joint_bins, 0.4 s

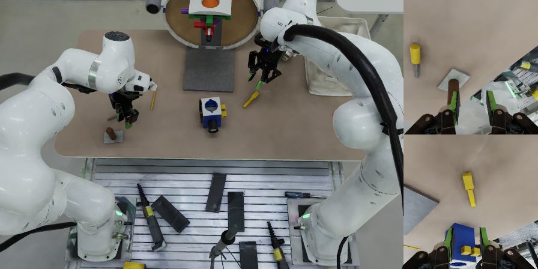R joints 39 6 -21 -117 28 107 56, 457 -151 112, -31 32 -89, -75 -66 2, 37. L joints -18 -24 0 -148 1 106 27, 294 312 98, -30 10 -95, -70 -70 14, 41. Camera -245 18 1165, 42 2 -91, 2 -100 -1

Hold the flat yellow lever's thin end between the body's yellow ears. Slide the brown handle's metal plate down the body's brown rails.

119 146 126 136 134 123 99 110 134 128 124 130 142 120 112 117
